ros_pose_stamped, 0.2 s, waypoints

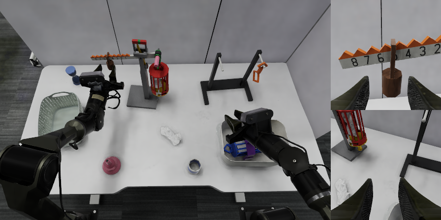R 291 -197 245, 78 41 -47, 46 -89 -1, 29. L 493 217 229, 99 -10 -10, -10 -99 -1, 43. Camera -1 11 857, 46 0 -89, -1 -100 0
right_pose: {position: {x: 0.2913, y: -0.1975, z: 0.2448}, orientation: {x: -0.833, y: -0.198, z: -0.501, w: 0.126}}
right_gripper: {position: 0.0286}
left_pose: {position: {x: 0.4935, y: 0.2169, z: 0.2286}, orientation: {x: 0.740, y: -0.041, z: 0.670, w: 0.030}}
left_gripper: {position: 0.0430}

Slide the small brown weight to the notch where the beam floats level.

right_gripper: {position: 0.0302}
left_pose: {position: {x: 0.4913, y: 0.2154, z: 0.2359}, orientation: {x: 0.736, y: -0.038, z: 0.675, w: 0.035}}
left_gripper: {position: 0.0444}
